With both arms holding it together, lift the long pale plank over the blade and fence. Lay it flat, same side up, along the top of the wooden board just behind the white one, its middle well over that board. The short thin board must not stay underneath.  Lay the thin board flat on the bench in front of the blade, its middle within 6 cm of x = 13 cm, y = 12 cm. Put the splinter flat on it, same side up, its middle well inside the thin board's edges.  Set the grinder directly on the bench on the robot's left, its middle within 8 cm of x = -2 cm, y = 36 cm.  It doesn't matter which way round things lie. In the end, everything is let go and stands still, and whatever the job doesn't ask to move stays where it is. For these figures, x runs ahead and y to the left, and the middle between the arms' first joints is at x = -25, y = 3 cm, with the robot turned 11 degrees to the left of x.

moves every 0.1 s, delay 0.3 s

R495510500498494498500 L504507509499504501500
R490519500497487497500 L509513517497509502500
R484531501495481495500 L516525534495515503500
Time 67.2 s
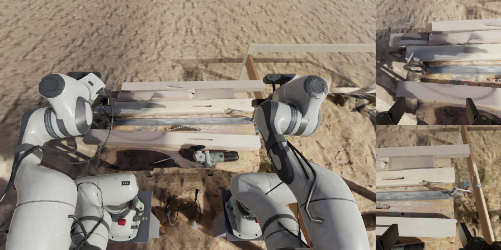C558 R583678387500587549600500499088e569634236 L403676387497586550600503501088e423632239

R483535502494477494500 L520529543494520504500
R482538502493476494500 L521534549493522505500
R483537503493476494500 L521534549493523506500
R483536502494477494500 L521533548493523506500
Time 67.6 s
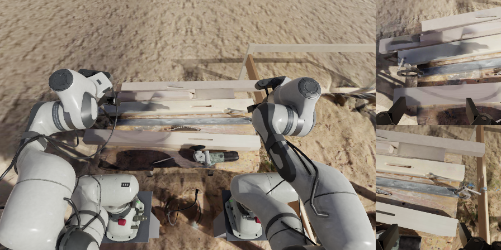C558 R577689386495591542596494526088e575631240 L410685398502589545598507480088e418622251

R482536502494477494500 L522533548493522505500
R482537502494476494500 L522533549493522505500
R482537502493476494500 L522533549493523505500
R482537502493477494500 L522534549493523505495
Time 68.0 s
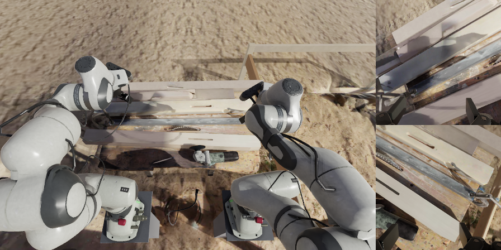C558 R570705387490595529580490559088e583623250 L419700417507594533584512447088e413609281

R483536503494477494500 L522534549493523504495
R483536503494476494500 L522534549492523505495
R483536502494476494500 L522533549492522505500
R484536503493477494500 L522532549492522505500
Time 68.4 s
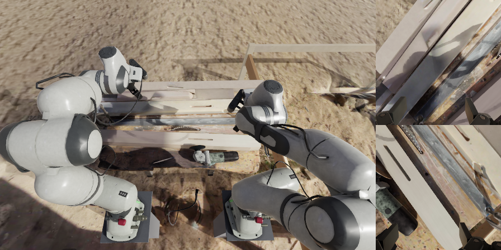C558 R562721387491598516553491584088e586615267 L429715437508598521559512420083e418608313

R486537503493477493500 L522533549493523505500
R489539503495480494500 L519536547492523505500
R490540503496484496500 L518539546492523506500
R493544501498492499500 L513542540495513504500
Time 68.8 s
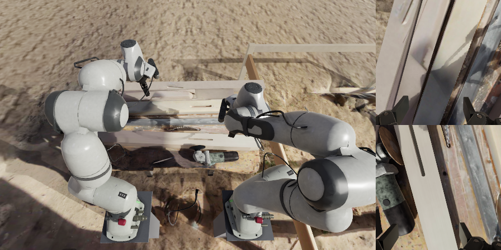C558 R555736387497600503519498598088e582608287 L439730456504600508528506404082e428619340

R494548502 L510543534498504501500
R496539502 L504534520
R498527501 L502523514
R499508501 L502508506
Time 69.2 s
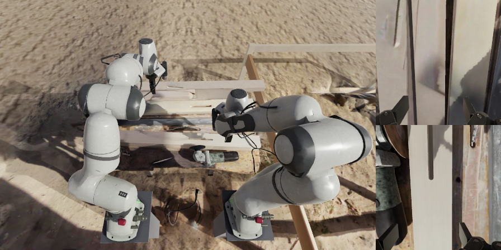C558 R552754388500600499505501600088e574606305 L446749472499600500507500400082e433636360

L501501502
hold
hold
hold
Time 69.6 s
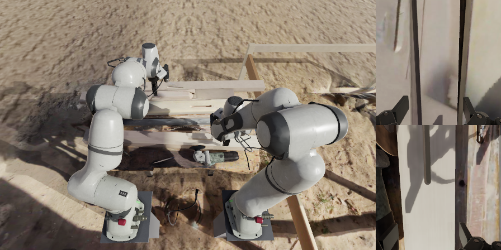C558 R552761388500600499505501600088e568607315 L446755476500600500506500400082e434643365

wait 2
L500510499500500500495
L500520498500501500495
L501526499
L500524501
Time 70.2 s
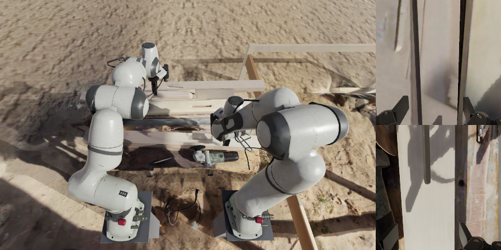C558 R552761388500600499505501600088e568607315 L446755475500600499507499400080e434644365

L500514501
L500510501
L501507501
L500506501
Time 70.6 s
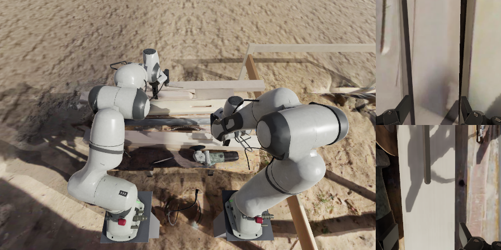C558 R552761388500600499505501600088e568607315 L446764475500600499506499400076e434646367

L500503502501499500460
L500501502501499500460
L500501501500500500460
L500501500500500500460
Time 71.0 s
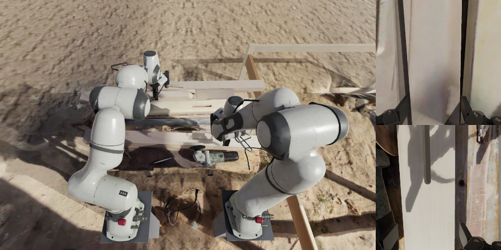C558 R552761388500600499505501600088e568607315 L446767475500600500506500400073e434648368

L500501500500500500460
L500501500500500500460
hold
hold
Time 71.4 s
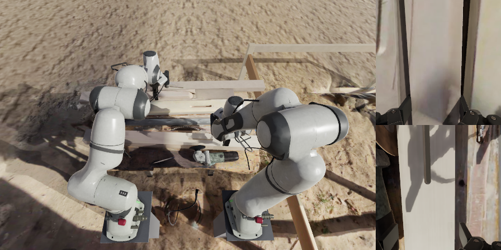C558 R552761388500600499505501600088e568607315 L446766475500600500506500400070e434647367

L500490500
L500479500
L505471496
L510471492
L526486482500501501490
L537496475
L547499468501501501490
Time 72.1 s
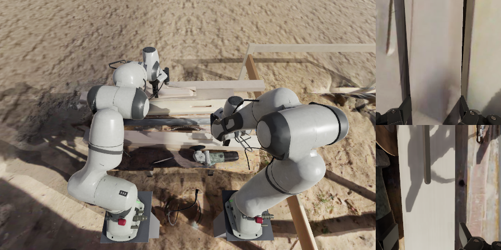C558 R552761388500600499505501600088e568607315 L449758474501600500506500400070e435643365

L548497466
L544496469500501500490
L540498472500502500490
L525505483
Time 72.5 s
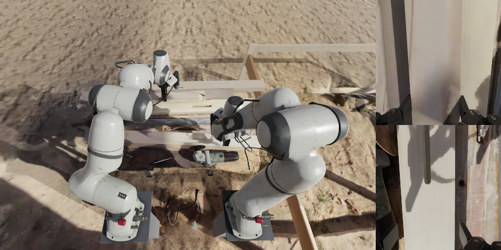C558 R552761388500600499505501600088e568607315 L467758461500600500504500400070e440637359

L514511489
L503512497
L500510501
L500505502
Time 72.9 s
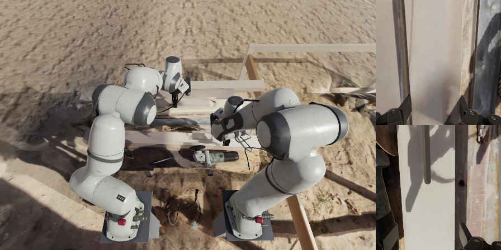C558 R552761388500600499505501600088e568607315 L480760452501600499502499400070e444635355

L500502501
hold
hold
hold
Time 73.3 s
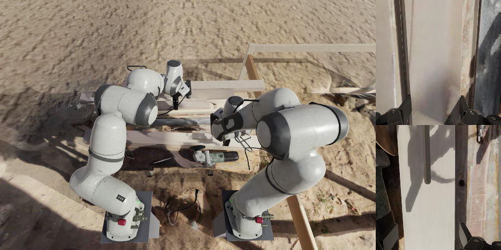C558 R552761388500600499505501600088e568607315 L480763452500600500502500400070e444636356

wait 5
L500501501501500501514
L500501501500500501510
L500501501500500500510
hold
L499485500
L500474498
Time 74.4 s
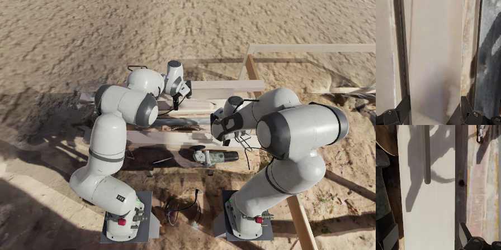C558 R552761388500600499505501600088e568607315 L480764452500600500502500400080e444636356

L493466492500500500508
L486467486500500501508
L471481474500501501506
L462491466
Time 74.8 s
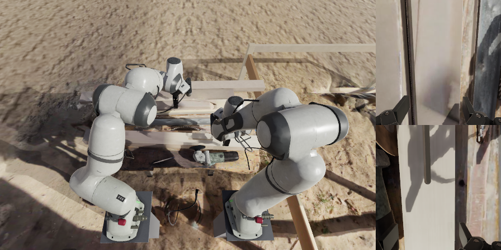C558 R552761388500600499505501600088e568607315 L480755452500600500502500400082e442632353

L454499458500502500500
L452499456
L452498455500502500500
L452499456501502500500
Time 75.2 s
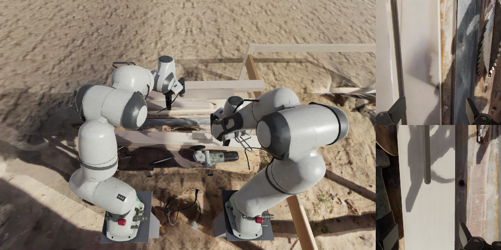C558 R552761388500600499505501600088e568607315 L465750440500600500501500400088e436621343

L452500457501502500500
L453500456501502500500
L452499456500502500500
L452499456500502500500
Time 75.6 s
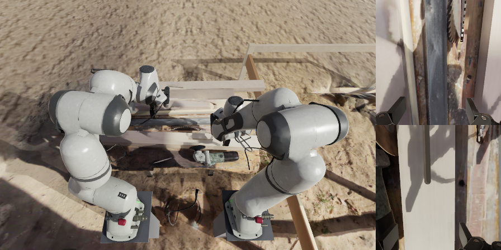C558 R552761388500600499505501600088e568607315 L444749422500600500498500400088e427613329

L454500458500502500500
L457502460501502500500
L467514470
L477525478500501500500
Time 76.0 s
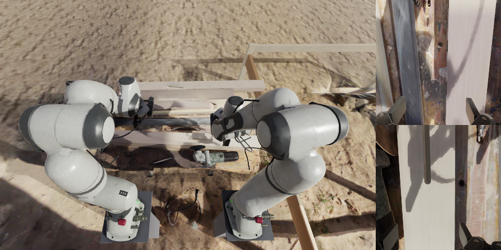C558 R552761388500600499505501600088e568607315 L424749405500600500496500400088e420608316

L491530491
L497527499
L500513502
L500503501
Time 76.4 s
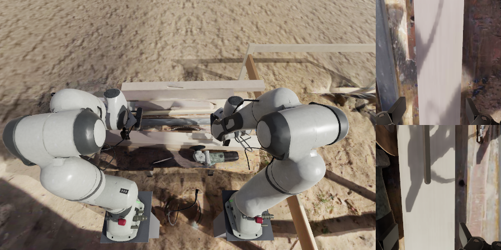C558 R552761388500600499505501600088e568607315 L414758395500600500494500400088e417607313

L500497501
hold
hold
hold
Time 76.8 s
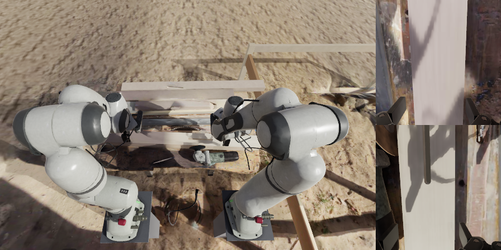C558 R552761388500600499505501600088e568607315 L414761396500600500494500400088e418608319

R500504499 L500504499
R500507499 L500508498
R500510499 L500510499
R500510501 L501510500
R500509501 L501509501
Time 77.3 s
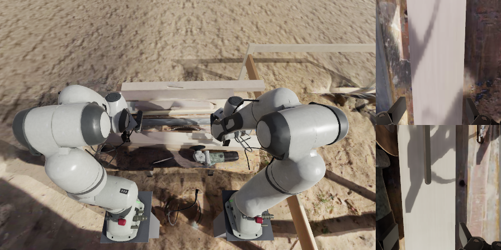C558 R552762387500600499505501600088e567608315 L413762395500600500494500400088e418608319

R500509501 L501509501
R499510501 L501509501
R499510501 L501508501
R499507501 L501505501
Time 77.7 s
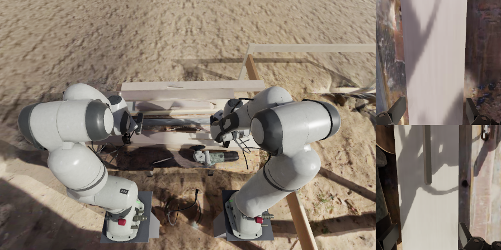C558 R552766387500600499505501600088e564609319 L413766395500600500494500400088e419610323

R500505501 L500505501
R500506501 L500506501
R500507501 L500507501
R500507501 L501506501
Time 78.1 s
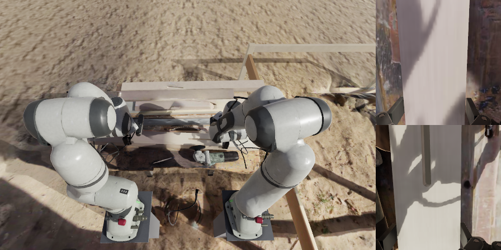C558 R552768387500600499505501600088e561610322 L414769395500600500494500400088e419611327

R499506501 L501505501
R500504501500500500460 L500503501501500500460
R500503501500500499460 L500502501501500500460
R500500501500500499460 L500500500500500500460
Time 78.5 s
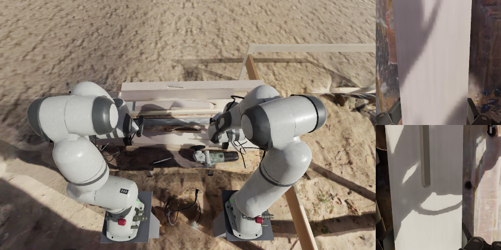C558 R552771387500600499505501600088e559610324 L414771395500600500494500400088e420612329

R500500500500500500460 L501500500500501500460
R500500500500500500460 L501500500500500500460
R500500500500500500460 L500500500500500500460
hold
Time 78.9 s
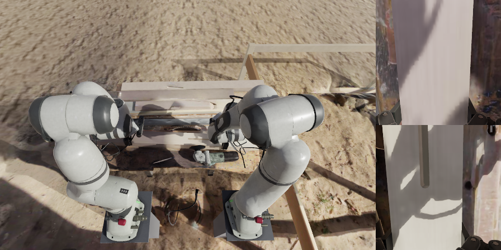C558 R552771388501600500505500600083e559611325 L414771395500600500495500400083e420612330

hold
hold
hold
hold
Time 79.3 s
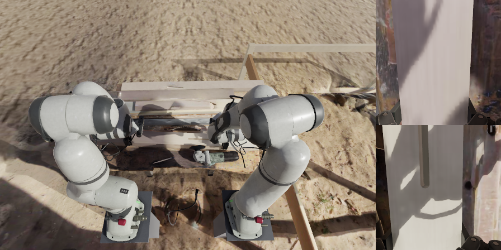C558 R552771388500600500505500600083e559611325 L414771395500600500495500400083e420612329

R500500500
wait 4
R500497500 L500496500
R500493500 L501492500
R499485502 L500485500
R499478505 L500478502
R498467509500499501490 L499466503
R498460512500498500490 L499459503500499500490
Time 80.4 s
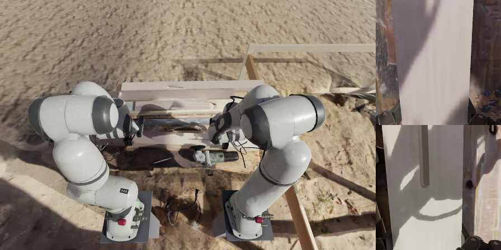C558 R552770387501600499505501600083e561610322 L414770395500600500495500400083e419611326

R498446520500497500490 L499445504500497500490
R498439523500497500490 L499438506500497500490
R497436528500496500490 L498435509500496500490
R496437530500496500490 L498436510500496499490
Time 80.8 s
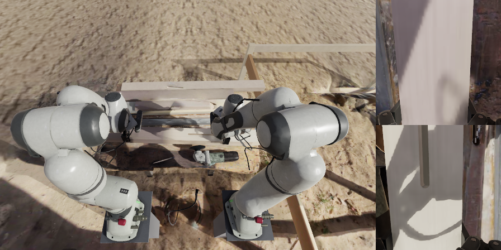C558 R552754392501600499503501600083e570607312 L413755396500600500497500400083e416607312

R495440536500496500490 L498439514500496499490
R495441539500496501490 L498439518500496500490
R494447546499496501490 L497444528500497500490
R494451552499497501490 L497450534499497500490
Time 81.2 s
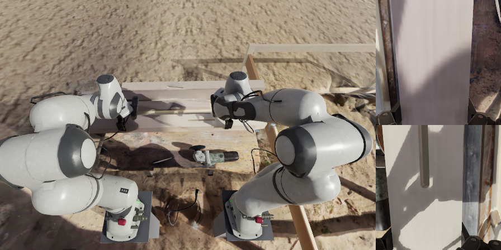C558 R551729404501600500497500600083e575606304 L412729400500600500503500400083e414606296

R492464559 L495463548
R493472561 L495471558
R493488562 L495487565
R493496562 L494495566500501499490
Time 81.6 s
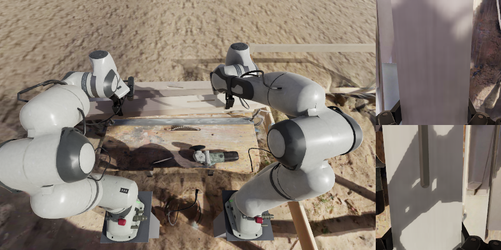C558 R549710424501600500492500600083e570608312 L411710413499600500508500400083e415606300

R492509559500502500490 L494507566500502499490
R492514556 L494512565
R492522552500502501490 L495520562500503499490
R492526552500502502490 L495525559
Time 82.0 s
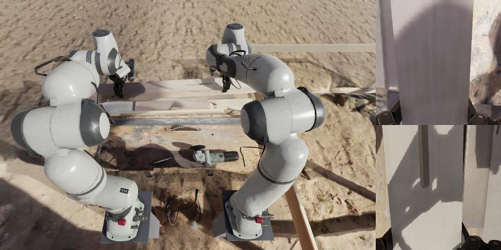C558 R548710449501600500493501600083e558615332 L409710440499600500506500400083e418611324

R493534547 L496532554500502498490
R493538543500501501490 L496537549
R494546533 L496544538501502499490
R495550526501501501490 L497548529
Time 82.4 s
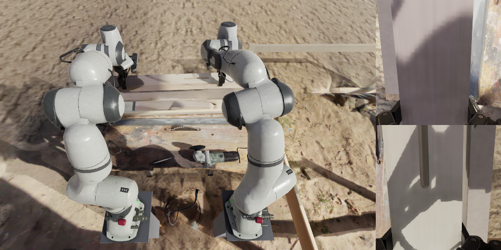C558 R546723468501600499496501600083e551629351 L407724464499600499503499400083e420623347

R497552515 L499549517
R497550509 L500547511
R497537505 L500535506
R497528504 L500525505
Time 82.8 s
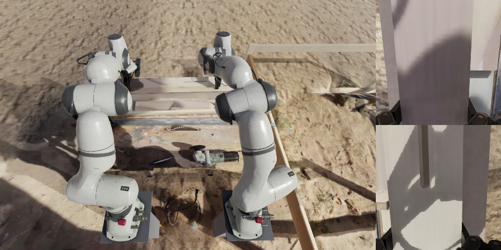C558 R545747478501600499498501600083e549643364 L407747475499600499502499400083e420637362

R497514503 L500512504
R497509503 L500506504
R498504503 L500502503
R498502503 L500500503
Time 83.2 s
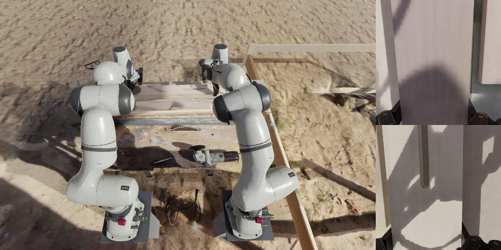C558 R545761479501600499498501600083e548650368 L406762476499600499502499400083e420644367

R498501503 L500499503
R498501503 L500499503
R498500503 L500499503
R498500503 L500499503
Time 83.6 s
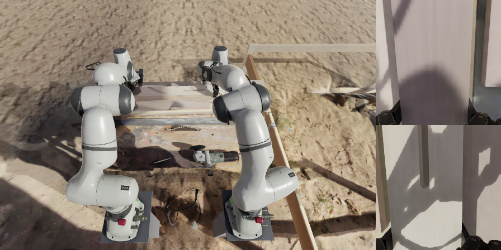C558 R545763479501600499498501600083e548651369 L406763476500600499502499400084e419645368

R498500503 L500499503
R498500503 L500499503
R498500502 L500499502
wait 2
R499500500500500500514 L501499500500500500514
R499500500500500500505 L501499500500500500505
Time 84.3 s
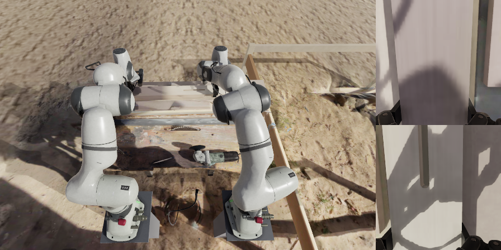C558 R545763479500600499498501600083e548652369 L406763477500600500502500400083e419645368

R499500500500500500505 L501499500500500500505
L501499500500500500505
R500489498 L500497497
R500477499 L499495498
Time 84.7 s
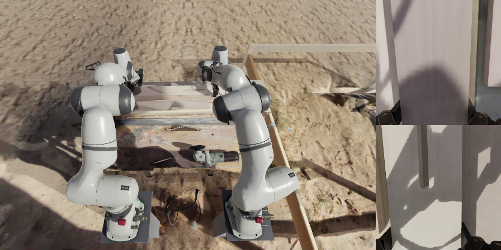C558 R545763480500600500498500600088e549651369 L407763477500600501501501400089e419645368

R498461497 L500487498
R496456495 L500483498
R483469489 L500479498
R472482485 L499477498
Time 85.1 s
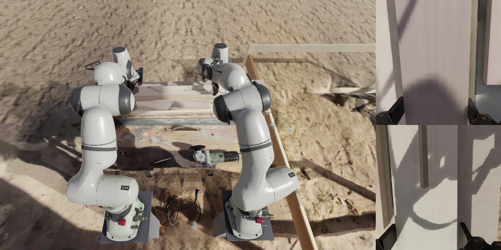C558 R544754480500600500498500600088e548648367 L407760477500600501501501400088e419644367

R456497478 L499472496
R449499476 L499470495
R445500473 L500470491
R446500473 L500472488
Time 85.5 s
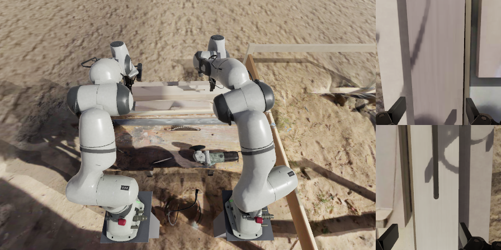C558 R532745475500600499498501600088e546642362 L407749477500600501501501400088e419639364

R447500474500500499494 L500474484
R446500474500499499494 L500474483
R447500475501499499494 L501476480
R447500475 L501478479
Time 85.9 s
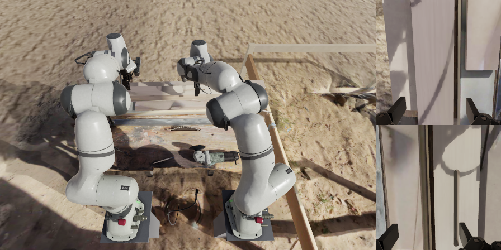C558 R507745464500600499498501600087e538639356 L407736473501600501501501400088e419632358

R458503480 L501481479
R468506485 L501483481
R486514494 L501487485
R494520498 L500489488
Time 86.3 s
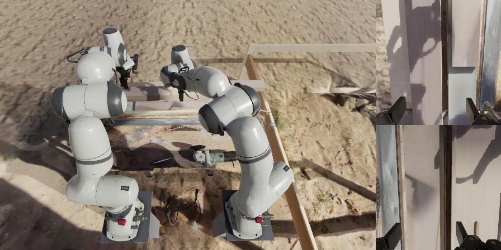C558 R484745454501600500497500600080e532639353 L407726466501600501501501400088e419625351

R500513500 L499493491
R500503500 L499495492
R500496500 L500498495
R501498499 L500500498
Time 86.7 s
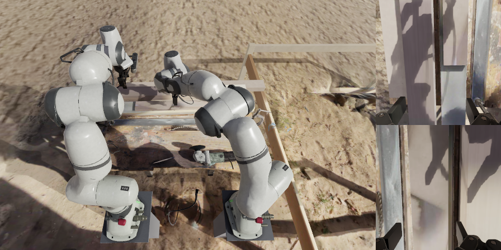C558 R480752453501600500497500600080e529641352 L408721461501600501501501400088e419621345

hold
L499502499
L499502499
L499502499
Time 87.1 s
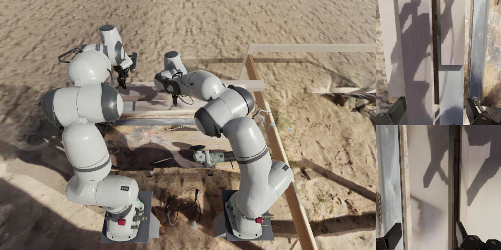C558 R480751453501600500497501600080e529641353 L408720460501600501501501400088e419620344

hold
hold
hold
R500510499
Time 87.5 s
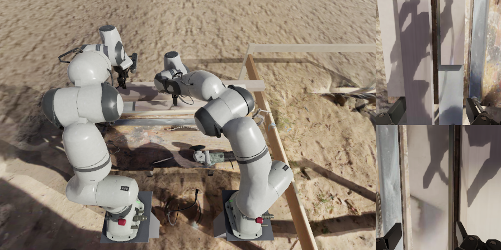C558 R480751453501600500497500600080e529641353 L408720460500600500501500400088e419620344

R500520498
R500526499
R500524501
R500515501
R499511501
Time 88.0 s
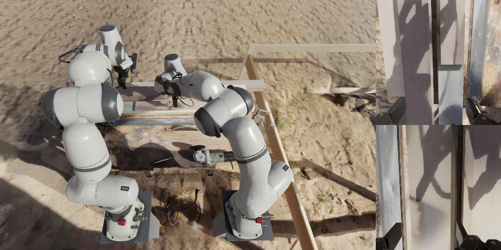C558 R481758452501600500497500600080e528643354 L408720460500600500501500400088e419620344

R499507500
R499505500
R499503501500501501460
R499502501499501501460
